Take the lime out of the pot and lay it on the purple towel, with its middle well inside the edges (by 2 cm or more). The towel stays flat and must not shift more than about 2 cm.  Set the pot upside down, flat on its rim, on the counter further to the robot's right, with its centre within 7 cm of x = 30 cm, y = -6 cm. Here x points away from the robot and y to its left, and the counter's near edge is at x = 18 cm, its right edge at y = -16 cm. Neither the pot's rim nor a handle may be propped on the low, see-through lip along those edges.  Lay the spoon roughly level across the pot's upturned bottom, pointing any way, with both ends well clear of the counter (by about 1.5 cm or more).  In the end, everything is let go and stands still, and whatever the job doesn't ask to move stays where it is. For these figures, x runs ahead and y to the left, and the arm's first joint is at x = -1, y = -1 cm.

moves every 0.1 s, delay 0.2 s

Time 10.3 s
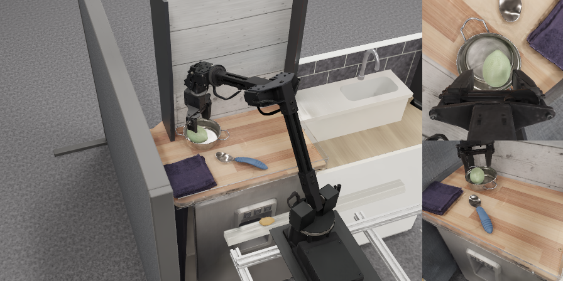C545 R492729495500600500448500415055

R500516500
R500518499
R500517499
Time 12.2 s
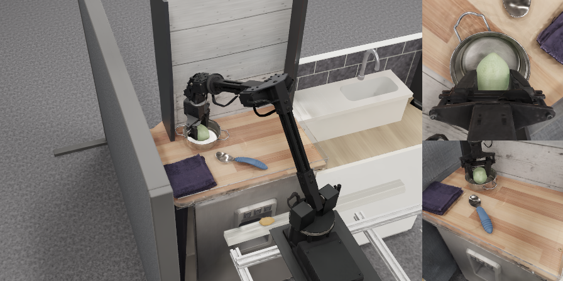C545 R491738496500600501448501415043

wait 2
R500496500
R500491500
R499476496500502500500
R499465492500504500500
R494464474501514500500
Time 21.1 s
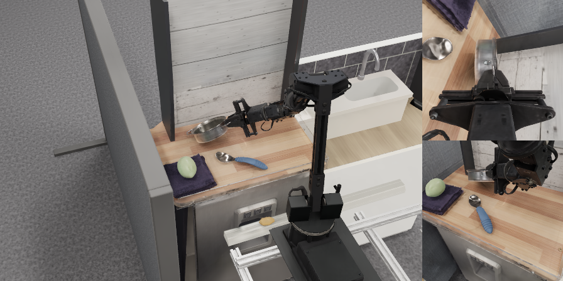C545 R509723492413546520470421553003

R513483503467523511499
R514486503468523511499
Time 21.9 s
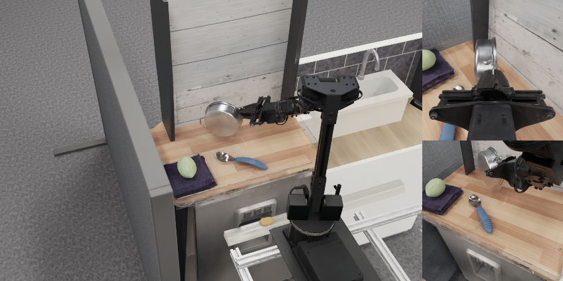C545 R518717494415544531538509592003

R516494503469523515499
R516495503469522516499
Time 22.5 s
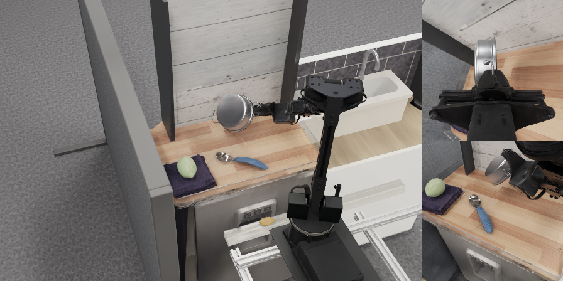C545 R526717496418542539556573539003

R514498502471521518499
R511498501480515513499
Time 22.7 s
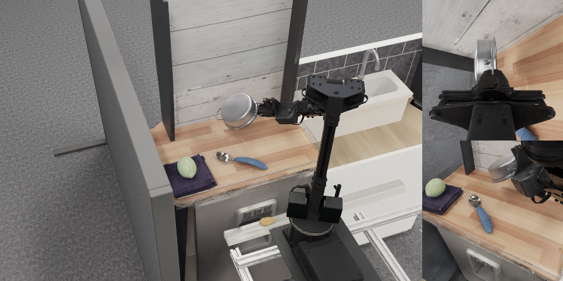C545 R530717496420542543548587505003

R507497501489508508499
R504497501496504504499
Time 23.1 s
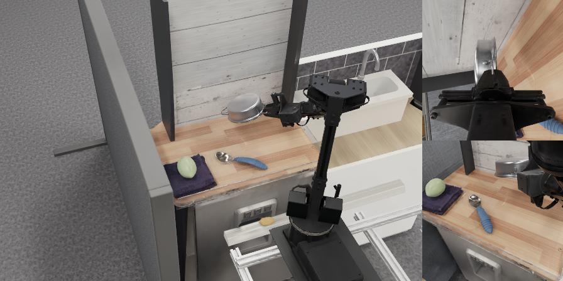C545 R532717497422542546537591480003

R501497500
R501497501
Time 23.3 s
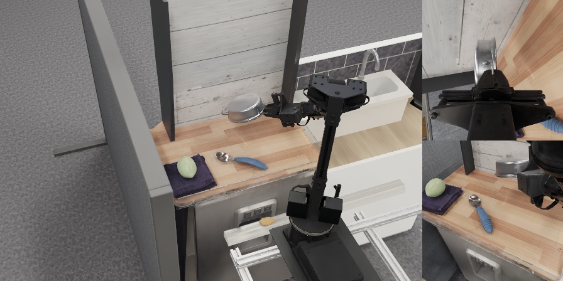C545 R532718496422542546536591480003

R501497501
R501497500
R501498500
hold
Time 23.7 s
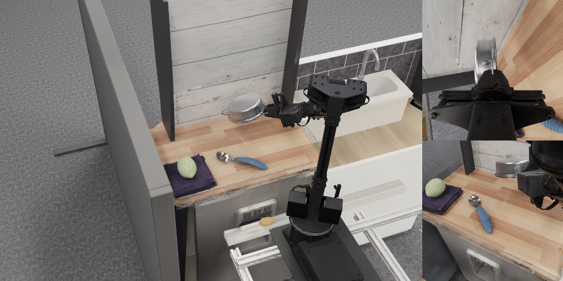C545 R533718496422542546536591480003

hold
hold
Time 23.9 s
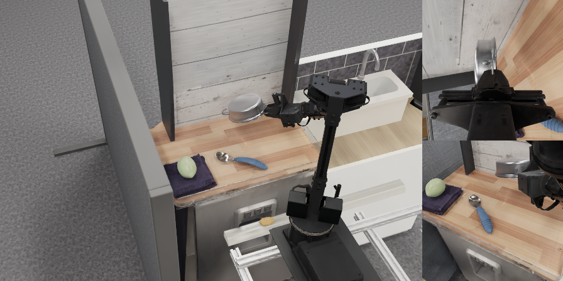C545 R533717497422541547536591480003

R499502500
R500506500
R503515498
R505524496498499499499
R509526494496500498499
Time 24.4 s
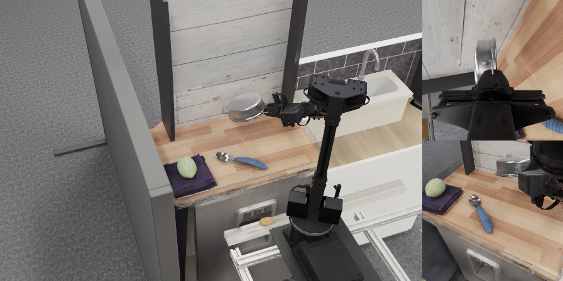C545 R533717497422540547536591481003

R511526493496500497499
R510523493494500493499
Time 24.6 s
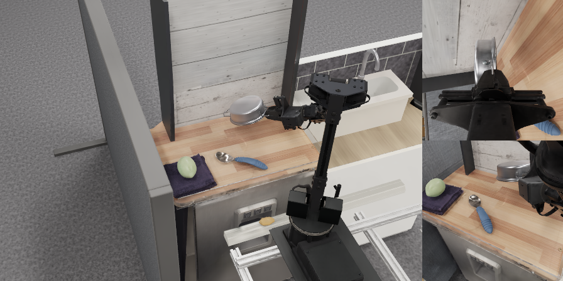C545 R534722496422541547537591481003

R510523494491501489499
R508521495491501486499
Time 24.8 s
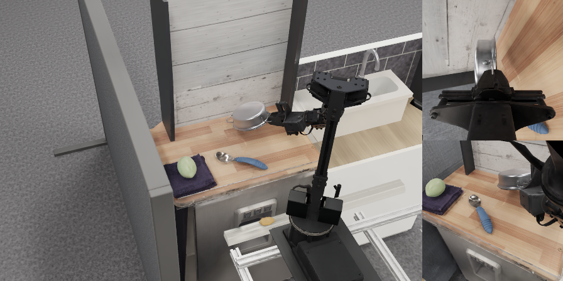C545 R536725495423545546540589479003

R506520494490500486499
R505521494489499483498
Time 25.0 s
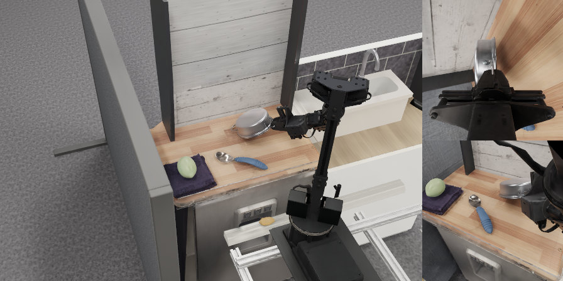C545 R538728494427552545545585474003

R505522495489499481498
R503521496490498481497
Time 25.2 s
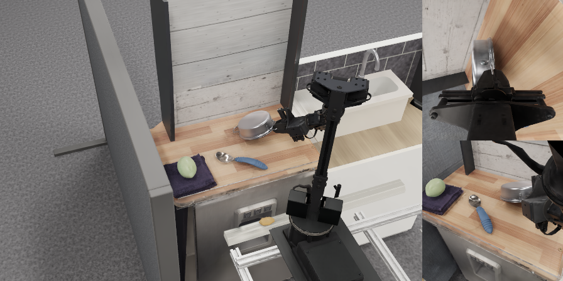C545 R540731493434562542553578467004

R502521496490497481496
R500516498493497486495
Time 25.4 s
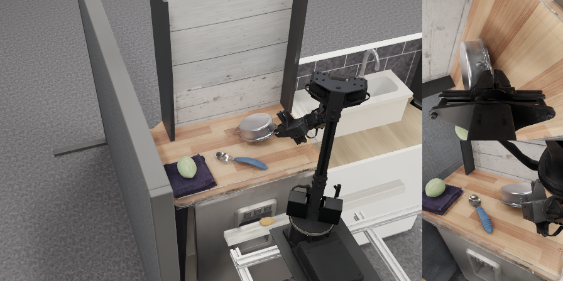C545 R542735493442572537561569461006

R498512498495497491495
R498509497497498495494
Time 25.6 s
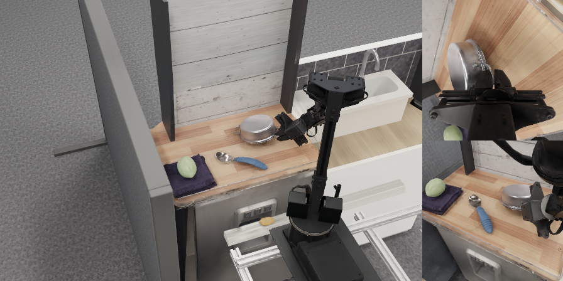C545 R542737493449579533567561458007

R498508498498498497494
R498508498498498497516
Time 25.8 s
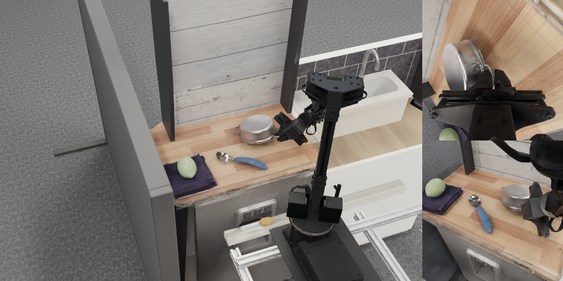C545 R542737493451581532569559457007

R499508497498498497516
R497507497498498499512
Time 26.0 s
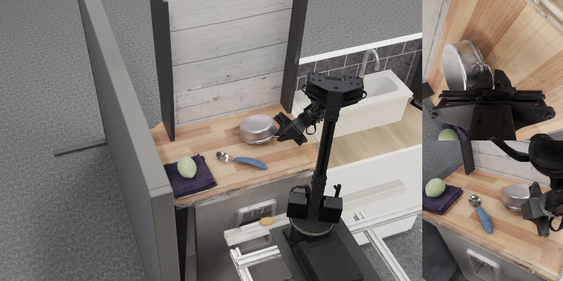C545 R543738493452582531570557458010

R498502499
hold
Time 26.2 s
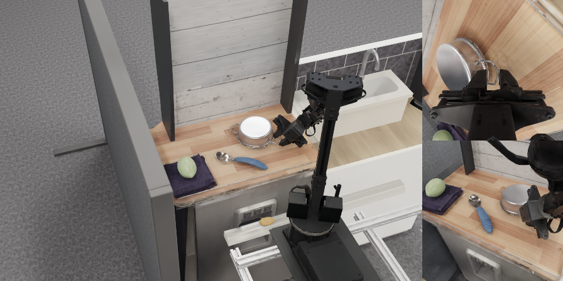C545 R542739492452583530571556458021

hold
hold
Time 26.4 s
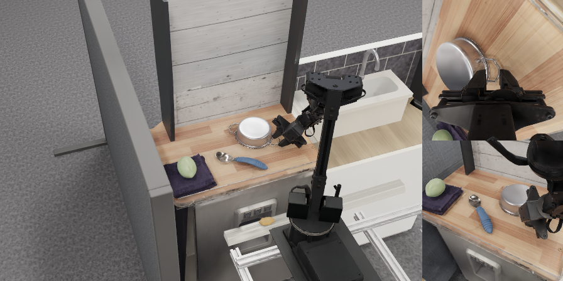C545 R542739492452583529571556458021

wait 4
R501498499
R502496499
R506488497
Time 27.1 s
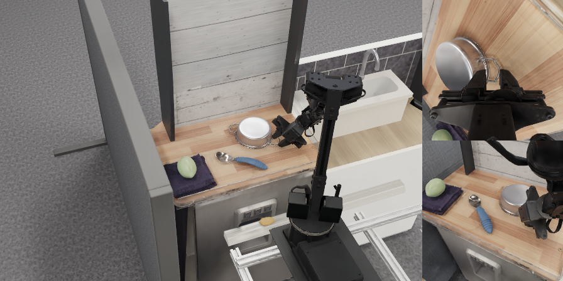C545 R542740492452583529572556458021

R510480495500500498500
R511473493499498494500
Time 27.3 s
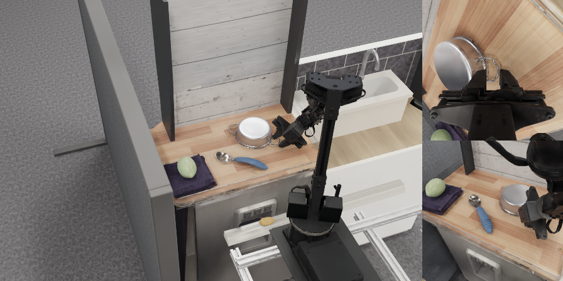C545 R542740491453584526572554457021

R512466493500496489500
R500474493504484486500
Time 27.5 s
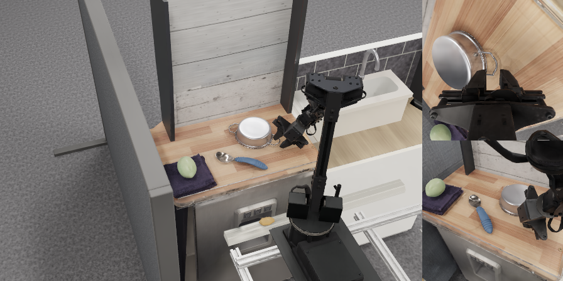C545 R544736488455587523575550457021

R488484492508473485500
R479492490508465485500
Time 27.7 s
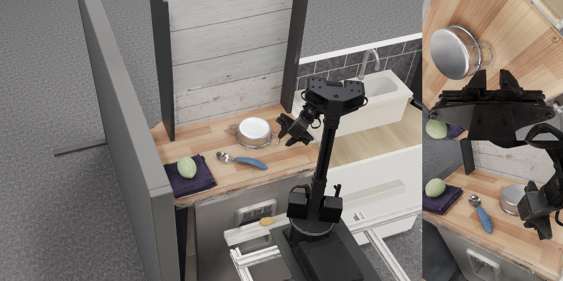C545 R546733486461590520580544459021

R476495490508462485500
R475496490507461486506
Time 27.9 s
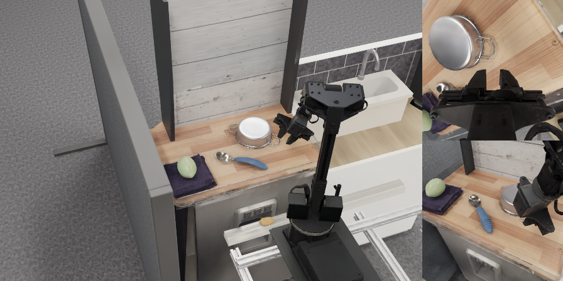C545 R543731484469594516593534483021

R475496489506460486506
R475497489505460487505
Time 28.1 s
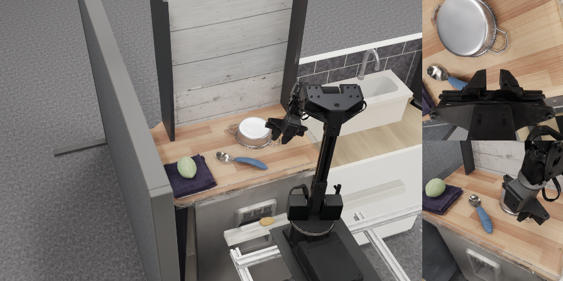C545 R539730482475596512597524510024

R474497489503460488500
R475498488501459489500
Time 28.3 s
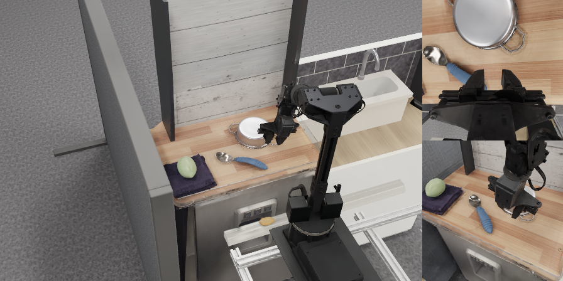C545 R534730481482598509592514536028

R475500487499459489500
R476505488498460490500
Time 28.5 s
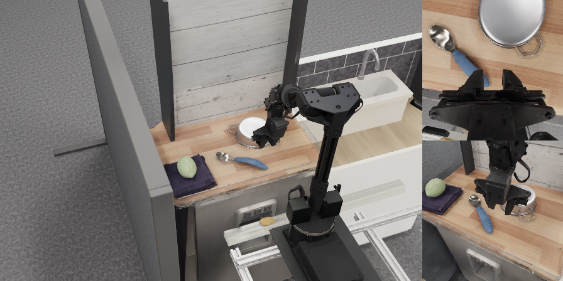C545 R530731477488599505579507561029

R476508489497461491500
R484508492497473494500
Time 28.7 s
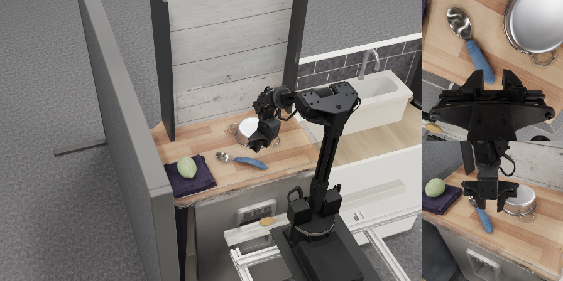C545 R526730476493600503560501580029

R489506494498484496500
R496501498499493498500
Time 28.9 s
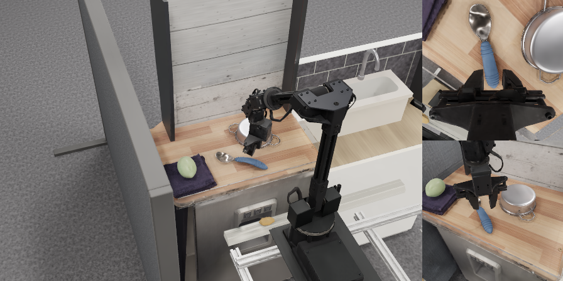C545 R522732474498600500542501591029

R498500500499496500500
hold
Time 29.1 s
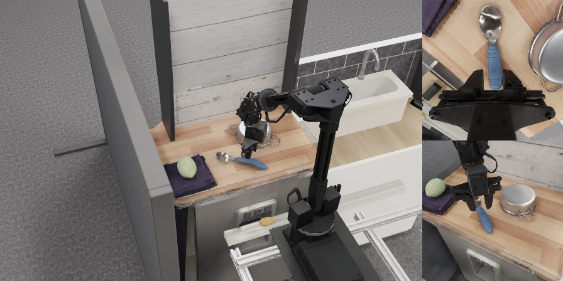C545 R521733473500600500539501592029

hold
hold
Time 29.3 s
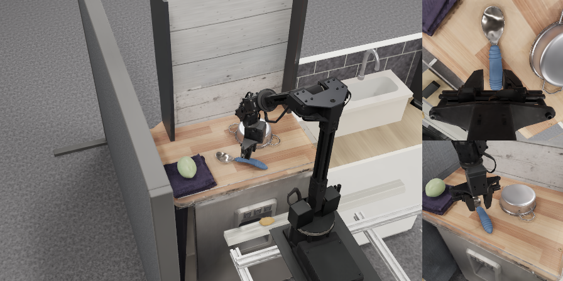C545 R521733473500600499537501593029

hold
hold
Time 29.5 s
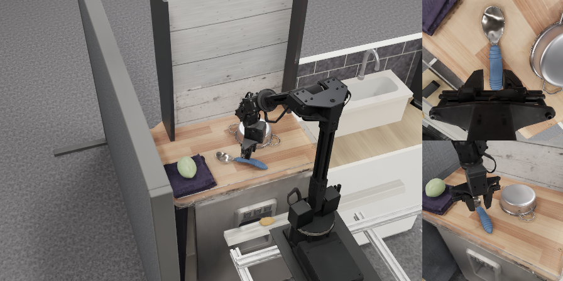C545 R521733473500600499536501593029

hold
hold
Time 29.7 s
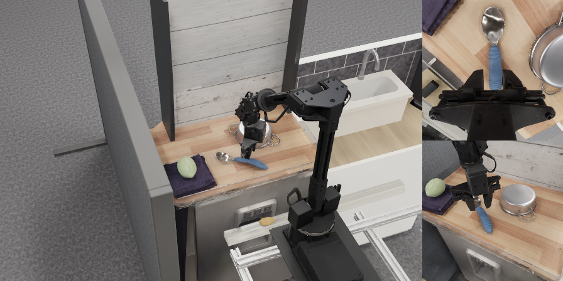C545 R521733473500600499536501593029

R500503501500500500507
R501506501500500500507
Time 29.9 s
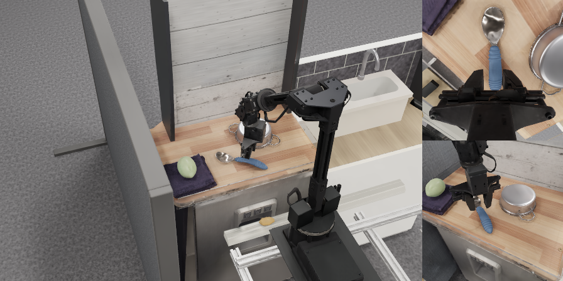C545 R521733473500600499535501594029

R502513502500500500510
R502518503500500500507
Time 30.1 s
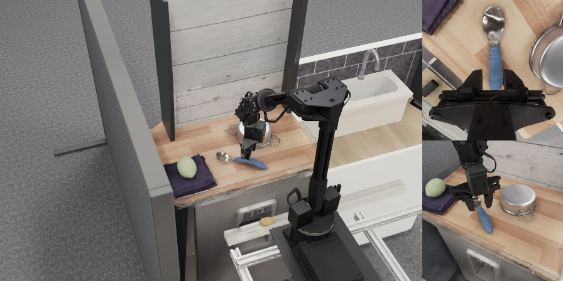C545 R521734473501600498535502594035

R502520501
R502518500
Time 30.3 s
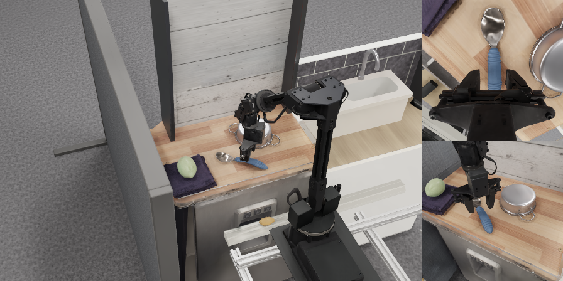C545 R521736474500600500534500594041

R502513499
R503509499
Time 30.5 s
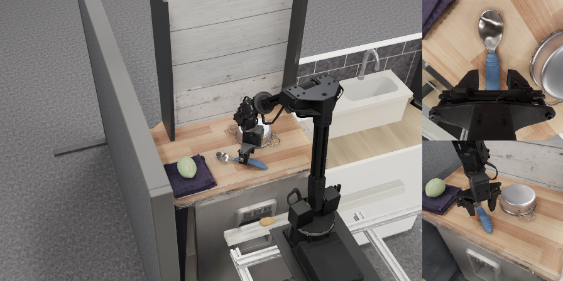C545 R520739475500600500534500594041

R503505500
R503503499
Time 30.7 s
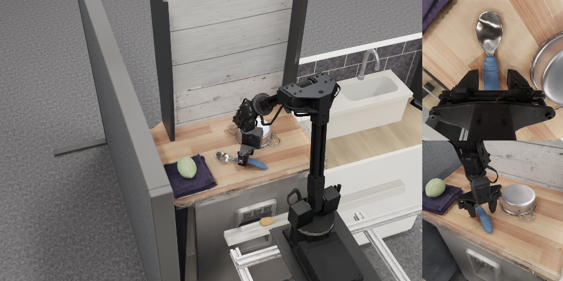C545 R520741476500600500533500594041

R503502499500501500494
R502502499500501500494
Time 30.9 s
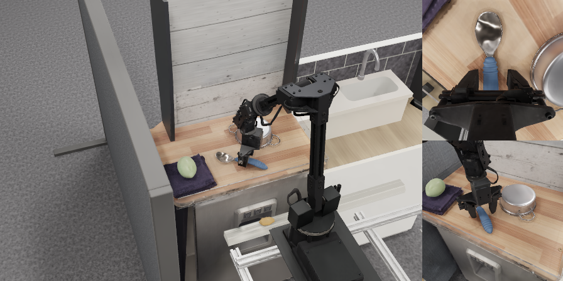C545 R520741476500600500533500594041

R502502498500501500488
R502502498500501500488
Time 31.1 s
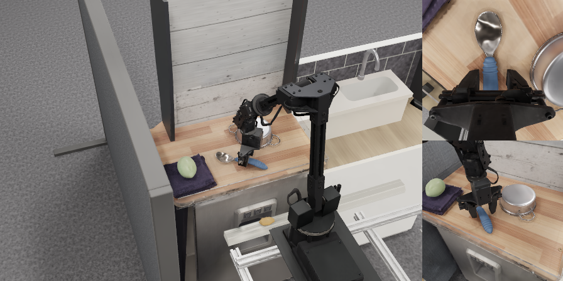C545 R520741476500600500533500594036

R502501499500501499488
R501500500500501500488
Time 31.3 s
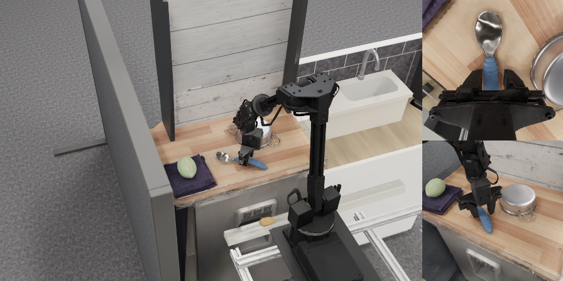C545 R520741475500600500533500594030

R500501500500501500488
R501501500500501500489
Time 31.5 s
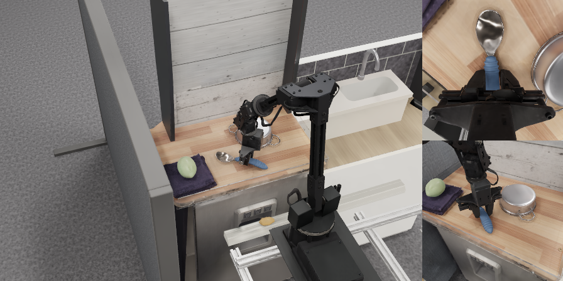C545 R520741475500600500534500594020

R500500500500500500494
R500500500500500500494
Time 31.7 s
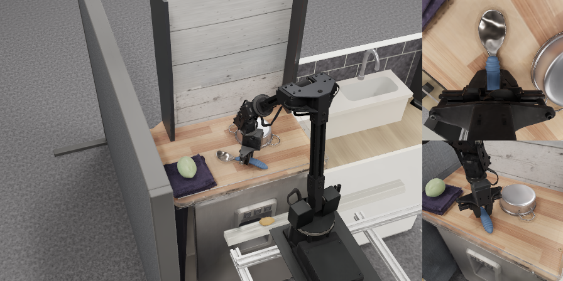C545 R520741475500600500534500594019

R501500500500500500494
R500500500500500500504
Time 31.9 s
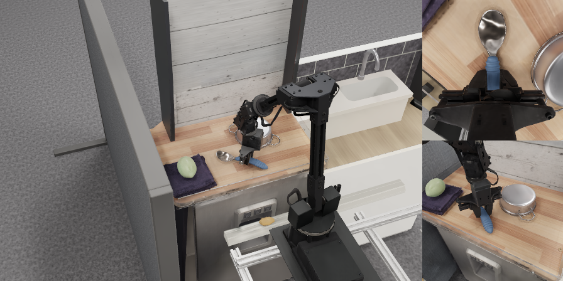C545 R520741475500600500534500594019

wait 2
R500495500
R500491500
R502475506
R504461512
R508464532
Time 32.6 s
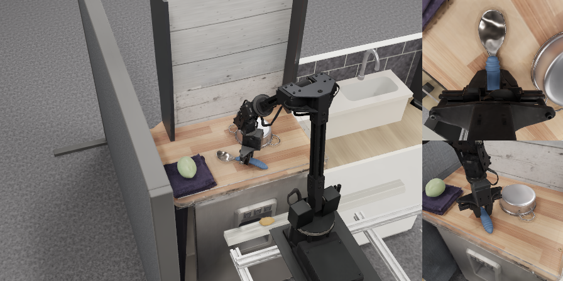C545 R522740473502600495534504594019

R511471551504500502500
R516491554
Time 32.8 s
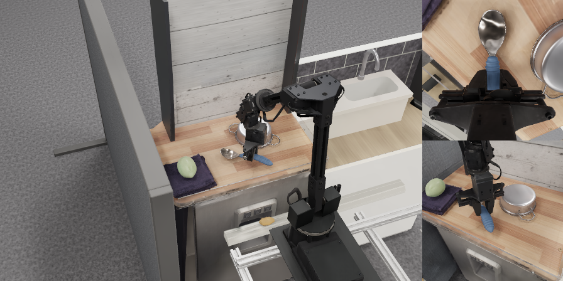C545 R523735476502600495534504594019

R516507551
R511517531
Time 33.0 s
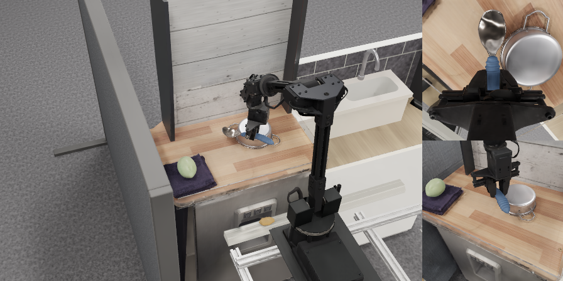C545 R525729487500600500534500594019

R506517516
R501511505
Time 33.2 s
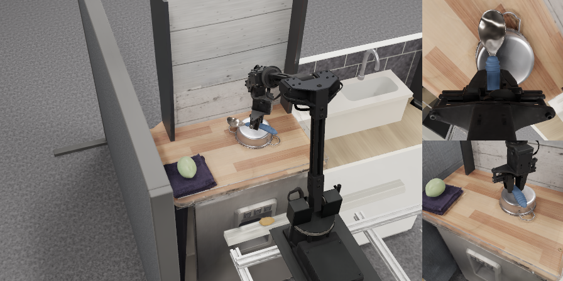C545 R528731496500600500535500594019

R498504504
R499502502
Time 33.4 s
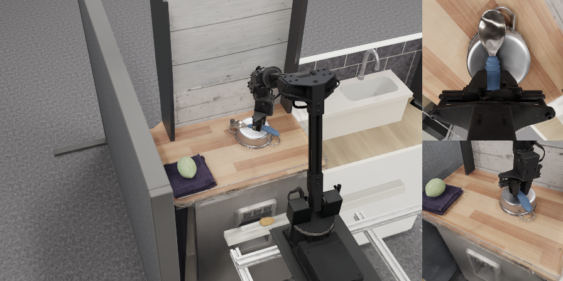C545 R529734498501600499535501594020

R499502501
R498502501
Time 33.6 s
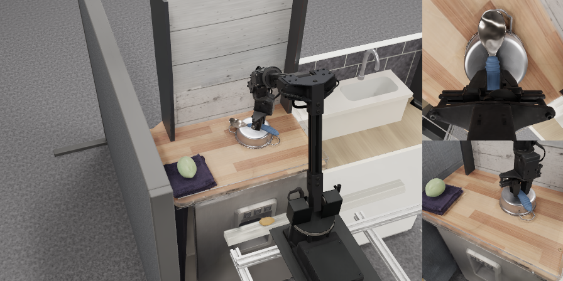C545 R529734498501600499535500594020

R499502501
R499502501
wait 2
